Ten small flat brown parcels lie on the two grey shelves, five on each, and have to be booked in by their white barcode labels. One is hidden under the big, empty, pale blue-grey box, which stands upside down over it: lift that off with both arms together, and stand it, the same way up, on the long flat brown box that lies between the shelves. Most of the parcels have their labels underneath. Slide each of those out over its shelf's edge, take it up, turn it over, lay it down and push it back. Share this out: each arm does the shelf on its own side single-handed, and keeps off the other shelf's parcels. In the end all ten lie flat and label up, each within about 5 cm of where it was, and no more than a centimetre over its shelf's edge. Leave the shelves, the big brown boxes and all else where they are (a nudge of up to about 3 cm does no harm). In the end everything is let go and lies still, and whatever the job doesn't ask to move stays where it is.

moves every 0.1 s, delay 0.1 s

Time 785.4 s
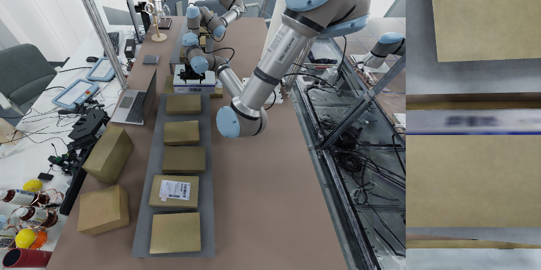C555 R487695547500599483600500499088 L486693486500599517400499501088

R468471531504501513490 L448483452494497517490
R453484542506502520460 L435494442492496521460
R442493551508502524460 L426500435491496524460
R433498556509503528460 L421503431491496526460
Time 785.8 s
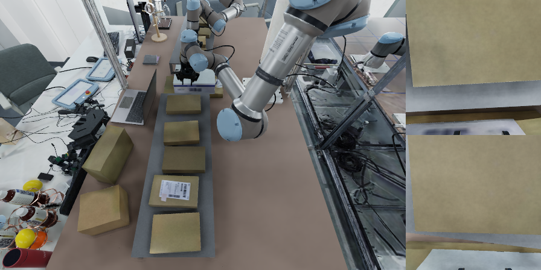C555 R480688554490599486599510499047 L475688476487598513401487499048

R429501560510503530460 L418505429491496527460
R431502558510503529464 L420506430491496527460
R435503556509503528478 L423506432491496526471
R448502546508502522491 L437505444493496521486
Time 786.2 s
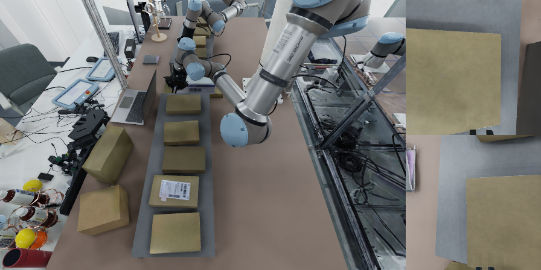C555 R464688567467594494594533499008 L456689460466594505406466497012

R459501537506502518493 L450503455494497517492
R473501525504501511500 L467502470496498511500
R483500516502501507500 L480501481498499507500
R491500510501501504500 L489500489499499503500
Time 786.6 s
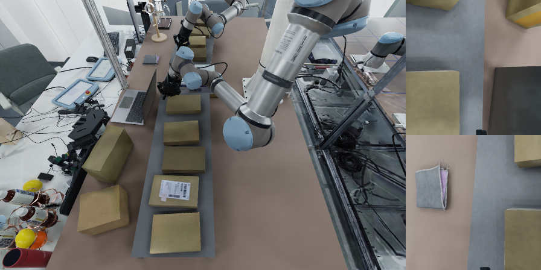C555 R454688576452588499588548500000 L444691449452588499412452497001

R495500506 L494500494
R497500504 L497499496
R498500503 L498499497
R499500503 L498499498
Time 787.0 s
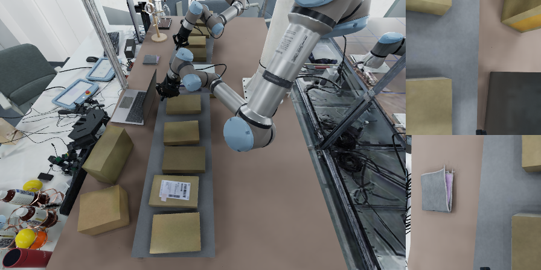C555 R452688577450587500587550500000 L442691447450587498413450497001

R499500502
hold
hold
hold
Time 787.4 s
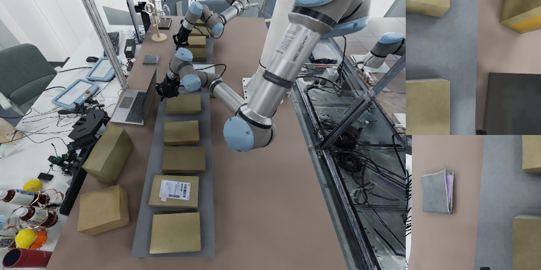C555 R452688578450586500586550499000 L441690446450587498413450497001

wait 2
R497508501 L499508501
R494515502500501499500 L497517501
R493525503 L497527501
R493532502 L499534502
R503528501 L510528503
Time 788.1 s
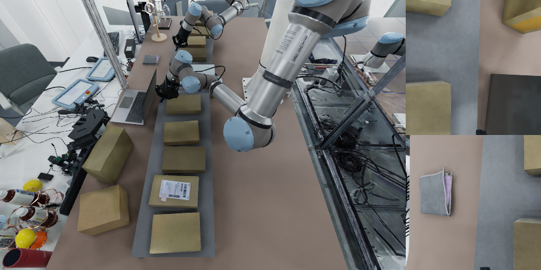C555 R451691579450587501587550499000 L441694446450587498413450497001

R513523499 L521521503
R531514498 L538513503
R545509498 L553508503
R558504497 L563503504
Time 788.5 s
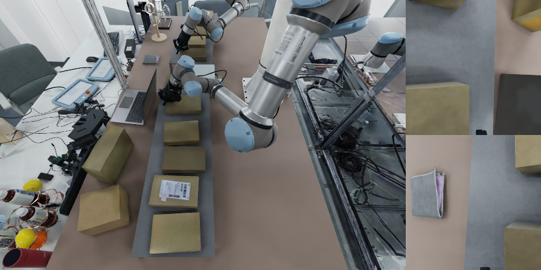C555 R453697579450587501587550498000 L445700446450587498413450497001

R567502497 L570502504
R562501498 L564500503
R556500498 L557500503
R538492498 L539492502
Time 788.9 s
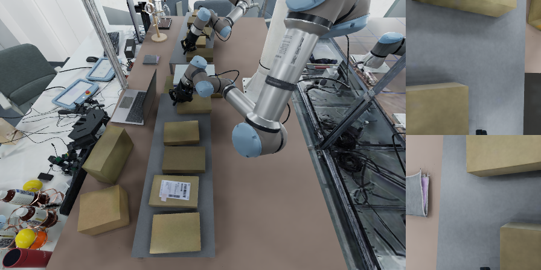C555 R467698579450587501587550498000 L460700447450587498413450497000

R522484499 L523484502
R510469499 L510469501500501501500
R502456499 L501456501
R511457499500500502540 L509456501500501502540
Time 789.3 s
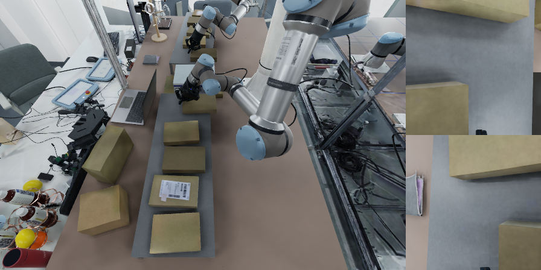C555 R474694578450587501587550498000 L467697447450587498413450497000

R521461499500500504540 L520460501500501503540
R546472498500500506540 L544471502500500505540
R568482498500500508540 L566481503500500507540
R586489497500500509540 L584489504500500509540
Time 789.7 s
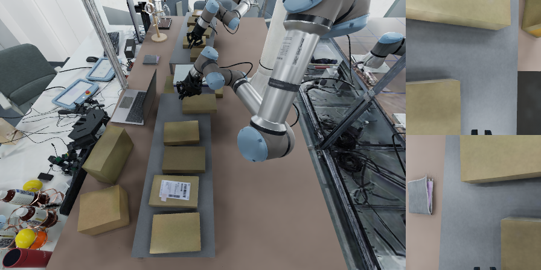C555 R478685578448585501585552498021 L471688447448585498415448498019

R598492497500500510540 L596492504500500510540
R603493497500500511540 L601494504500500511540
R604494497500500511540 L604494504500500511540
R590499498500500510536 L593498503500500510540
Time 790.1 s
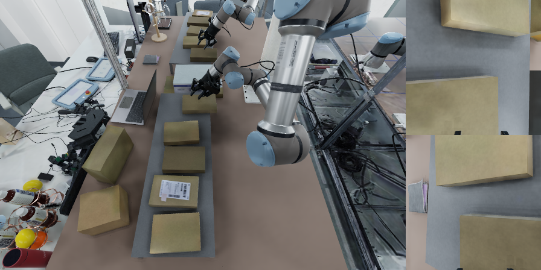C555 R500684578441581502581559498058 L493686448442581498419442497053

R577505498500499509522 L582501503500501509529
R552523498500499508509 L558517502500501508514
R533539499500499507507 L539531502500501507508
R518544499500500506500 L521537501500501506500
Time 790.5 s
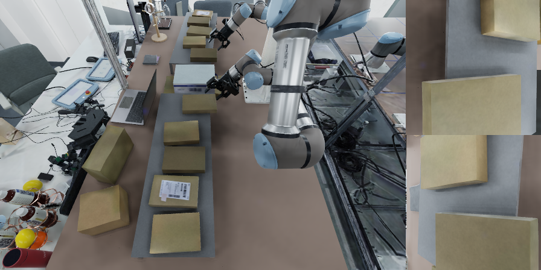C555 R519685577435576502576565498087 L512687449435576498424435498086

R508544499500500504500 L510539501500500505500
R504532500 L505530501500500503500
R502521499 L502520500
R501512499 L501511501
